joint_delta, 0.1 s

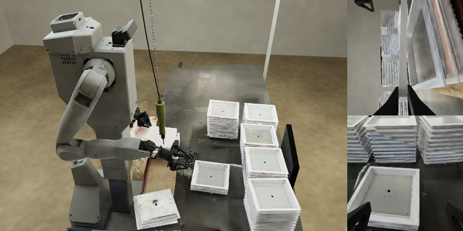R joints 30 -4 -2 125 -5 -25 0, 451 -240 209, 94 1 -34, 1 -100 -1, 89. L joints -31 69 -50 -117 -60 20 -40, 189 171 121, 73 -66 -15, -11 10 -99, 10. Camera 506 -1479 1349, -8 82 -56, 100 10 0

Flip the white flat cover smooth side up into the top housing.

R498500500502500497500500 L500499500501501496502490
